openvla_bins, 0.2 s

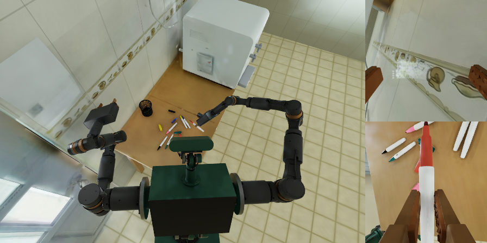R 95 23 1214, -58 49 65, 58 -30 76, 10. L -379 -93 953, -5 -65 76, -94 29 19, 72. Camera 1204, 1 -49 -87

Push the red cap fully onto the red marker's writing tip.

128 128 128 128 128 128 0 134 125 137 120 133 130 255
